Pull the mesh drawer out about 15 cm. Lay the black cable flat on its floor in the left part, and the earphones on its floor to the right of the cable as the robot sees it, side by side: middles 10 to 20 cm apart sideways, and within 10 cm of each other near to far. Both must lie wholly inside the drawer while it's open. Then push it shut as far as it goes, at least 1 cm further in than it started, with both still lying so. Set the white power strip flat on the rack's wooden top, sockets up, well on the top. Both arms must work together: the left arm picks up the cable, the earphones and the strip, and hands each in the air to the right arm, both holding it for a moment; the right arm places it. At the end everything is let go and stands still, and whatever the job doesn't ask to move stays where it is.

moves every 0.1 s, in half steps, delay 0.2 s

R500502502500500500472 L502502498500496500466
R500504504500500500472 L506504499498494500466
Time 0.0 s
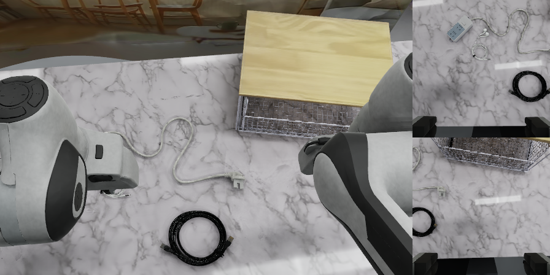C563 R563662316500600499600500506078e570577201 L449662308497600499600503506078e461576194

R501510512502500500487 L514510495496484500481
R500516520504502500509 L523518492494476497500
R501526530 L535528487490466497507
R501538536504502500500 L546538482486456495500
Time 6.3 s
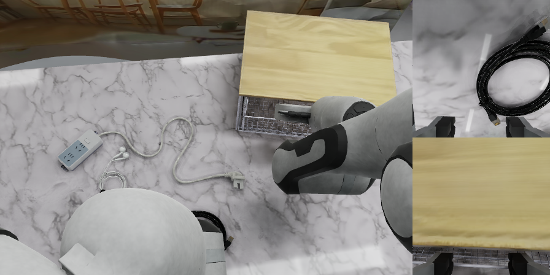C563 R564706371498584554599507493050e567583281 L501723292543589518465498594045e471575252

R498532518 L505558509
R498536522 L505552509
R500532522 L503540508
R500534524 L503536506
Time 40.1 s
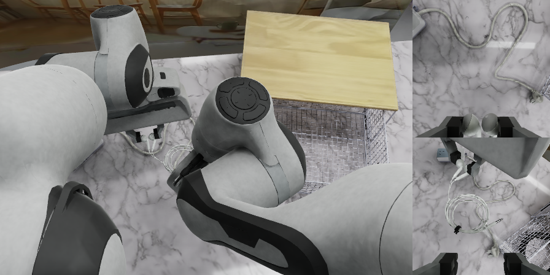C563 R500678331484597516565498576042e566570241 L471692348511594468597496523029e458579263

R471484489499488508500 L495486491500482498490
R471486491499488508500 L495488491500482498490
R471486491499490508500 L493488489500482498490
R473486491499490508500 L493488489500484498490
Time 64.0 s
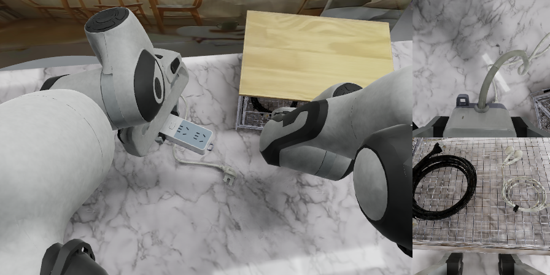C563 R565719370499595531600503494032e563586285 L482684350523597489542500591048e460574252

R444434406474462494540
R433428399480458494540
R421420398488452497530
R415416398494448497508
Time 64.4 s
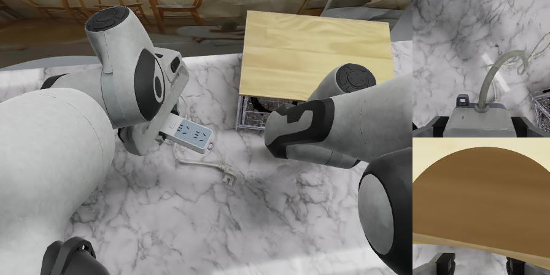C563 R559710363496598518599502510068e562580275 L482684350523597489542500591048e460574253

R411414401498446500500
R407414401500446500500
R407414403500446500500
R409416403500446500500
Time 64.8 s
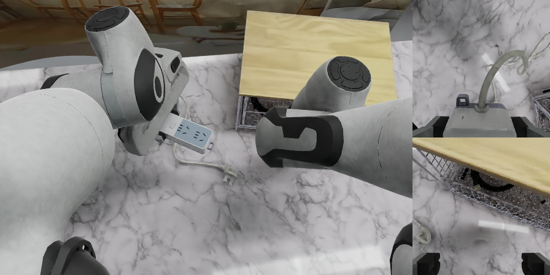C563 R547697354490598515594504535074e563574259 L482684350523597489542500591048e460574253

R410418405502446500500
R412420407502446500500
R409428417502446502500
R404436427502448502500
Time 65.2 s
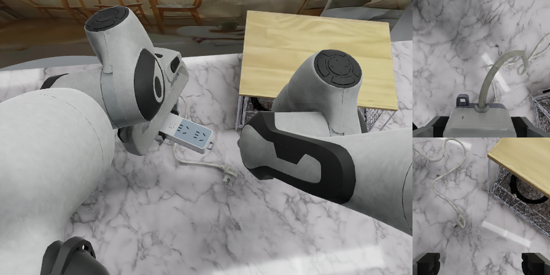C563 R533683345485598513580505560074e566570245 L482684350523597489542500591048e460574253

R403454447500452502500
R401470465500456502500
R412484478498464502500
R410496492496468502500
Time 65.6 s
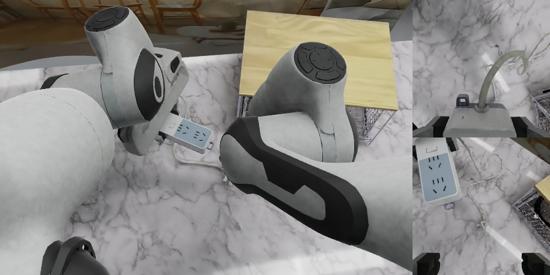C563 R519672339480597512562503579074e568569236 L482684350523597489542500591048e460574253

R407508503496470502500
R425520505494478499500
R431538512494484497500
R437550512494488497500
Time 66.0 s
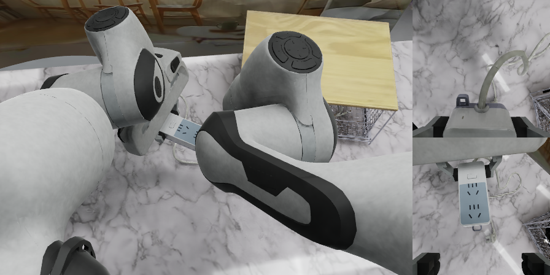C563 R508668339476597510548503588074e567569238 L482684350523597489542500591048e460574253

R451548509494492497500
R457554508494496497500
R463556507
R470552501
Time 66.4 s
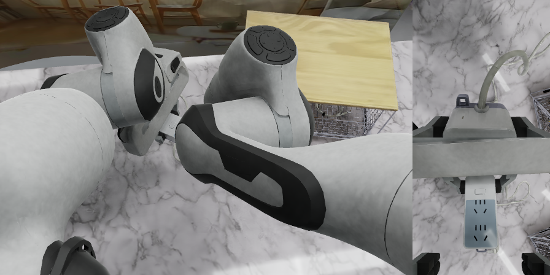C563 R502671341476597507543504590074e564570243 L482684350523597489542500591048e460574253

R472552499
R476548496
R476546496
R478540494
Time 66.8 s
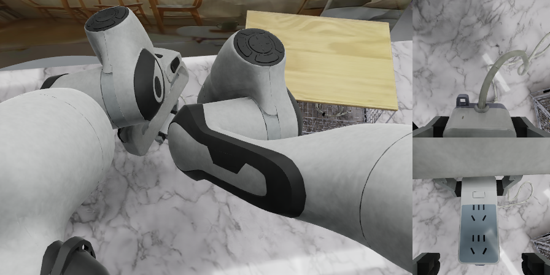C563 R500675343476597507543504590074e561571247 L482684350523597489542500591048e460574253

R481540492
R481540492
R481542492
R481540492
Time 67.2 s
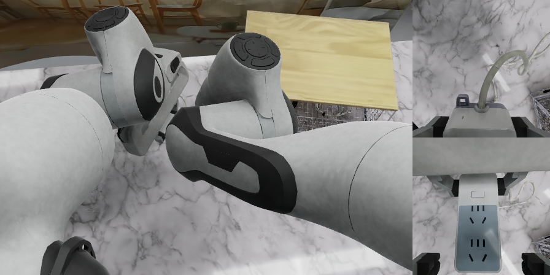C563 R499677343476597507543505590074e560571249 L482684350523597489542500591048e460574253

R481538492
R483534490
R483530490
R483528490
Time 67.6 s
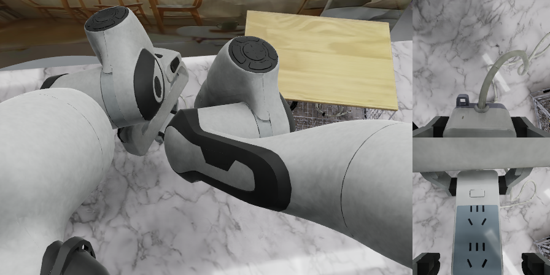C563 R499679343476597507543505590074e559571250 L482684350523597489542500591048e460574253

R483526490
R485526491
R487524493
R492518495
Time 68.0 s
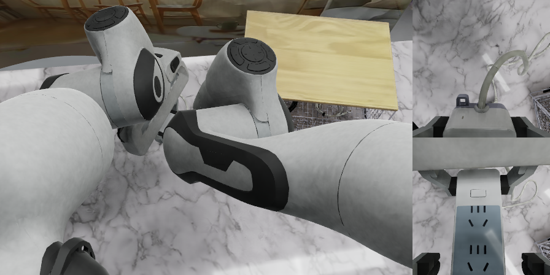C563 R498680343476597506543505590074e558572251 L482683350523597489542500591048e460574252

R498510498
hold
R504494500
R502492500
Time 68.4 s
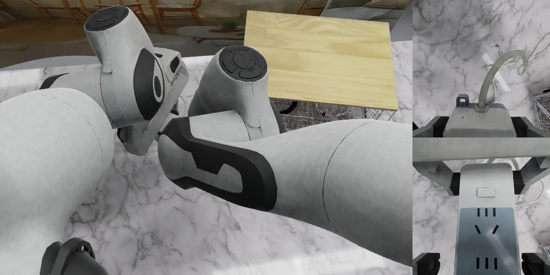C563 R497684342477597505543505590074e557572253 L482683350523597489542500591048e460574252

R502492500
R500494498
R500496496
R502496496
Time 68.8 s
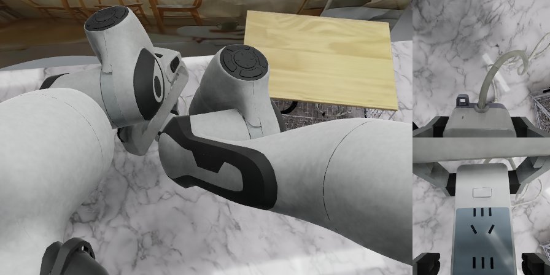C563 R497683342477597506544505590074e557572253 L482683350523597489542500591048e460574252

R502496496
R502496496
R502496496
R502496496500498500460
R502496496500498500460
R502496496500498500460
R501496494500498500460
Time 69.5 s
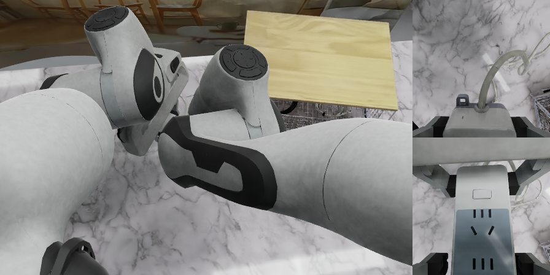C563 R497683343477597506544505590048e557572253 L482683349523597489543500590048e460574252

R501496494500498500460
R501498494500498500460
R503498494
R503498494
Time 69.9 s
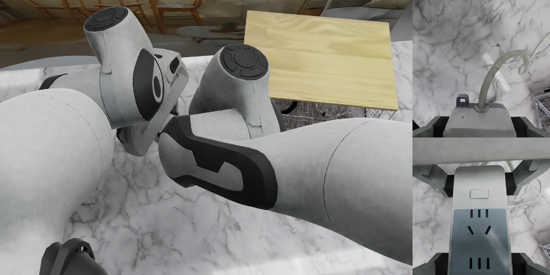C563 R497683342476597506544505590048e557572253 L482683349523597489543500590048e460574252

R503498494
R503498494
R503498494
R503500494 L502502504
R502500496 L502502504
R500500496 L502502504
R500500496 L500502504
L500502504
L499502506
L499502506
L499502506
L499502506
L499502506
L499502506
L499502506500500500528
L499502506500500500528
L499502506500500500527
R501498506 L500504500498500500508
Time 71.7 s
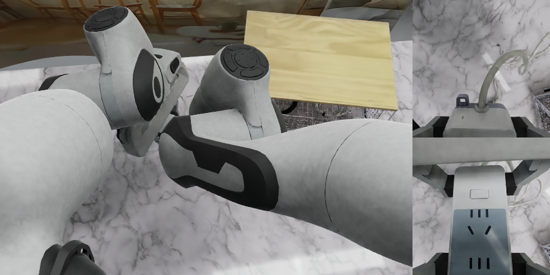C563 R497683341477597505542506590048e557572252 L482683350523597490542499591068e460574252

R501500514 L502504498
R501502516 L502504498
R501504516 L502504498
R501504516 L502504498
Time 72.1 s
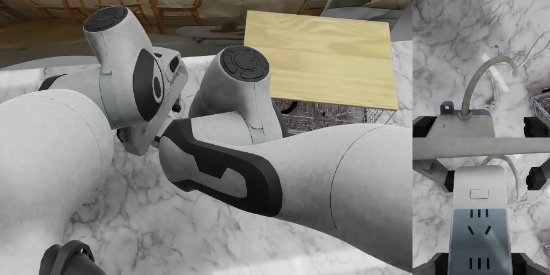C563 R497682340477597504542506591048e558571251 L482683350523597490542499591076e460574252

R501506514
R499506512 L500494500
R497506508 L498486502
R503506514500498500490 L491462505
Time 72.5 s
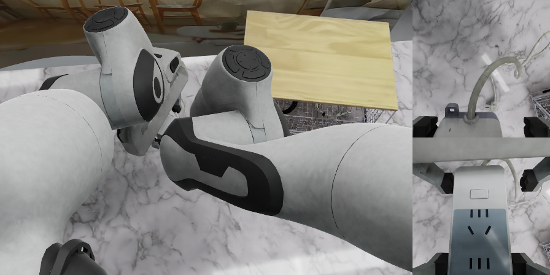C563 R497682341476597506543505590048e558572251 L482683350523597490542500591076e460574252

R510506521500494500490 L485442507
R533502539500484500490 L479430506
R549498557500474500490 L476422502
R544498550498476500490 L476436496
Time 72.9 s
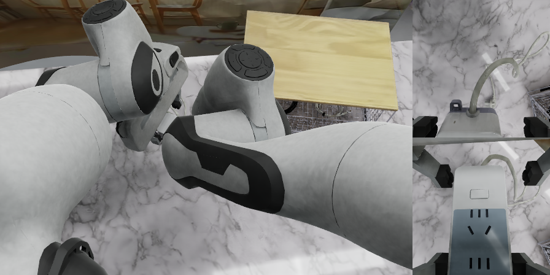C563 R499682343476597506541504591048e558572252 L481679352524596489542500591076e460574252

R547496555496474502490 L479450490
R547496557496472502490 L481464488
R553494561496468504490 L481472486
R538496550496476504490 L483478486
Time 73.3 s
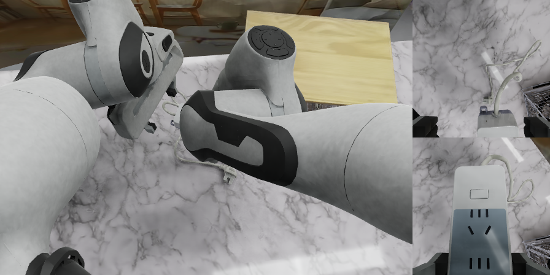C563 R508681351477597504529503596048e559572255 L480672353526596489542499591076e459573250

R539496552496474504490 L481478488
R541496554496470504490 L481478488
R549494561498466504490 L481478486501502506500
R536496550498476504490 L481480486501502506500
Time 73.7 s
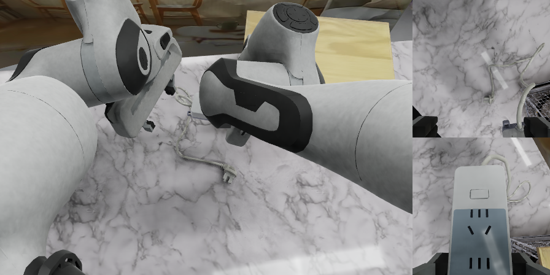C563 R517680358476597501515503599048e559573259 L479671353526596489541499591076e459573249

R539496554496474504490 L481478486501502506500
R541496554496472504490 L479478486499502506500
R550494563496466504490 L479478486499502506500
R539496552496474504490 L479480486499502506500
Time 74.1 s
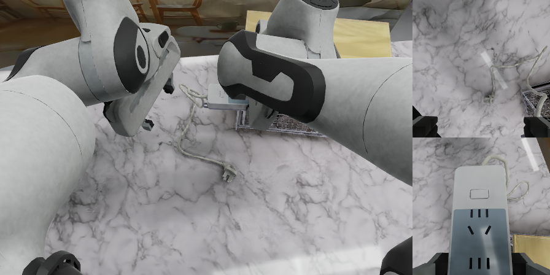C563 R525679366476597498502502600048e559575263 L479670353526596489541499591076e459573249

R543498556496474504490 L479480486501504506500
R545500558498472504490 L479478486501504506500
R552498565498466504490 L481478486501504506500
R539498552498474502490 L485484489501504506500
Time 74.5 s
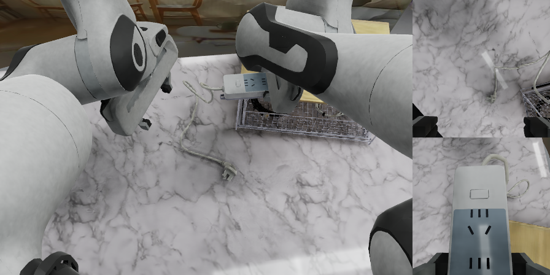C563 R533678374476597495488502599048e560577269 L477669353526596489541500591076e459573249

R543500554496474502490 L485486489501504506500
R547502557496470502490 L485488491
R556502563496466502490 L483488490
R545502552496474500490 L485488491
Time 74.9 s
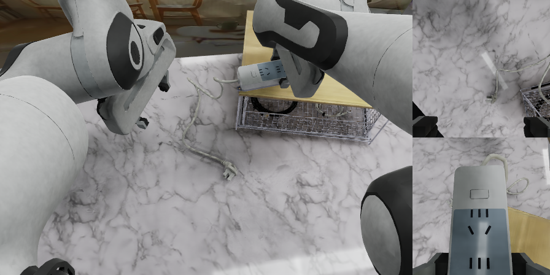C563 R541678381476597492475501597048e561580275 L477668353525596489541500591076e458572248

R549504557496474500490 L485486491
R553504559498470500490 L485486491
R560504566498464498490 L483484490
R549502553496472498490 L483486490
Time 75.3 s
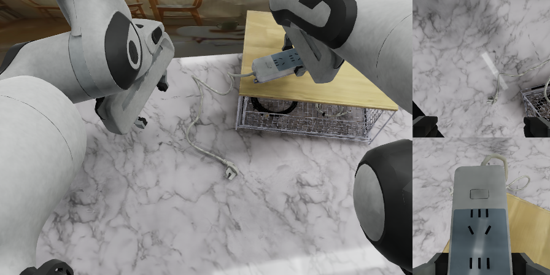C563 R549679389476596490463501593048e562585282 L476667353525596489541500591076e458572247

R553504557496472496490 L483486490
R557504560496468496490 L483486490
R566502566496464496490 L483486492
R553500553496472496490 L485486493
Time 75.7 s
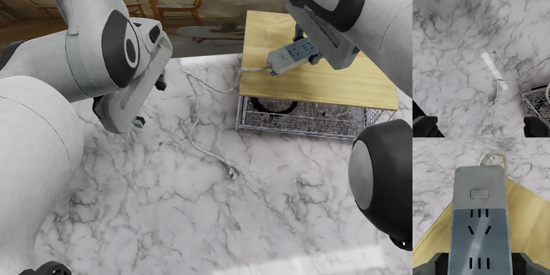C563 R557679397476596487451499587048e564591290 L475666353525596489541500591076e458572247

R557504558496468496490 L485486493
R559508560498462496490 L483484490
R551508553498464496490 L483486490
R546520548498460496490 L481484490
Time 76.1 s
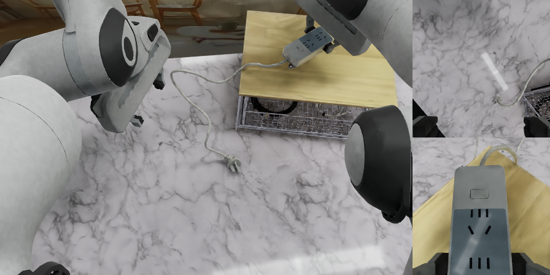C563 R565680404478596484438499579048e566598297 L474666353525596489540500591076e458572247

R540530542498454496490 L481482492
R525538528498456496490 L481482492502504504500
R514540519496460496490 L479482492502504504500
R507532511496470496490 L481482490502506504500
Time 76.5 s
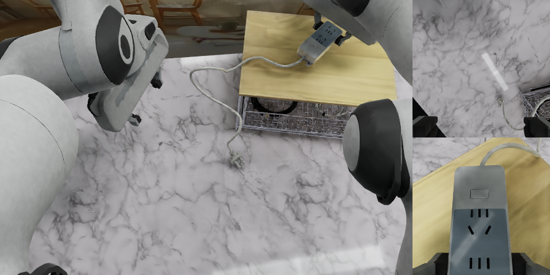C563 R572684410482597482424498565048e569606303 L473664353525596489540500592076e458572246

R504522504496478496490 L481484490502506504500
R504512502496486496490 L483484490502506504500
R504504500498490496490 L485486491502506504500
R506500501498492496490 L487490491502506504500
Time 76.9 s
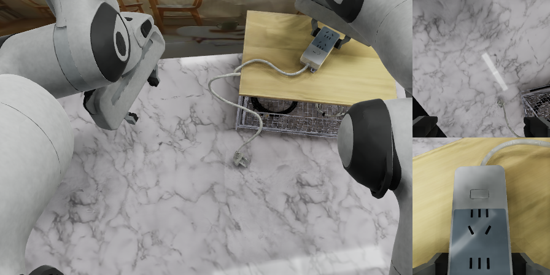C563 R572690411484596479418498557048e569610306 L472663353525596489540500592076e458572246

R506498501498494496490 L487492491502506504500
R506498501498494496490 L487492491502506504500
R504498500498494496490 L491492491500506502500
R504498500498494496490 L493494493
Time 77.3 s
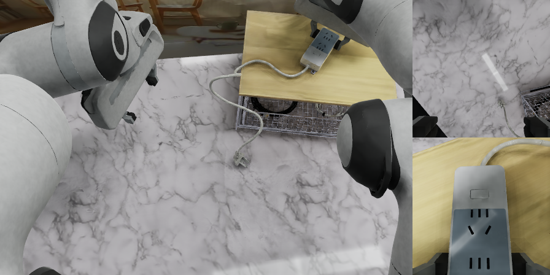C563 R572691411484596479417498556048e570611306 L471662353524596489541500591076e458572245

R504498500498494496490 L496498496
R504498502498496498529
R502498502498498498529
R502498500498498500528 L502504498
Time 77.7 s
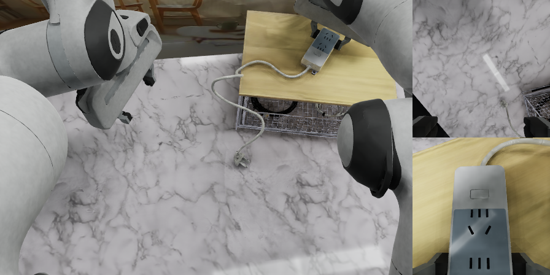C563 R572691412485597479416499554048e570611306 L470661352524597489542500591076e457572244

R500500500498500500508 L502504498
L502504498
hold
hold
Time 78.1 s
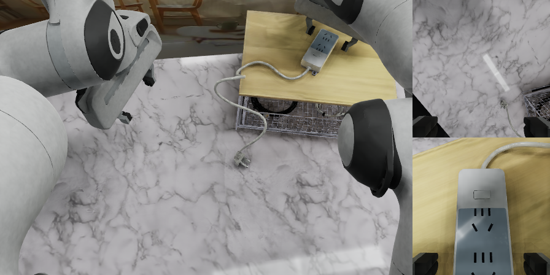C563 R573690412486597478416500554076e570612307 L470661352524597489542500591076e457572244

hold
hold
R500492498
R500486500
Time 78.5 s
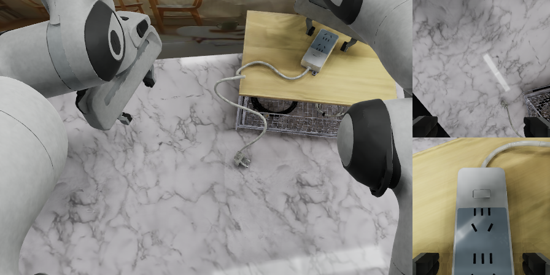C563 R573690412486596478416500554076e570612307 L470662352524596488542501591076e457572244

R500470500
R502454500
R504440500
R504434500
R502436498
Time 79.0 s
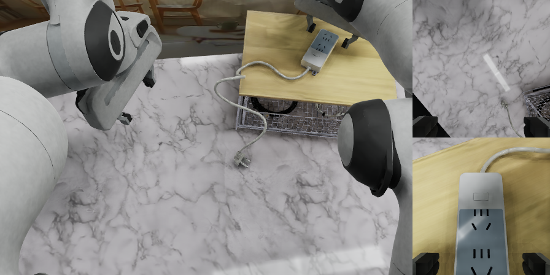C563 R573686412486596478415500553076e570612307 L470662352524596488542501591076e457572244

R500450496
R498456496
R497462494
R497466494
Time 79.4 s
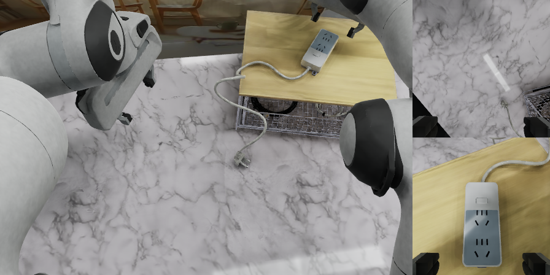C563 R574679413486596478415499553076e571612307 L470662352524596488542501591076e457572244

R497468494
R497468494
R497474492
R497474492
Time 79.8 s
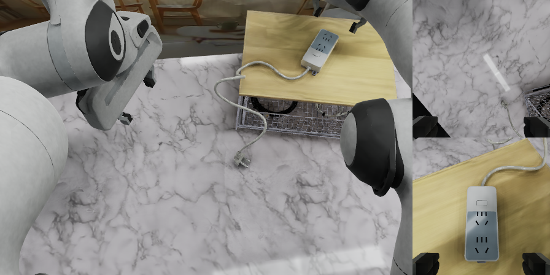C563 R574676414486596478415499552076e571612307 L470662351524596488543501591076e457572244

R497474492
R497476492
R497480492
R495484491
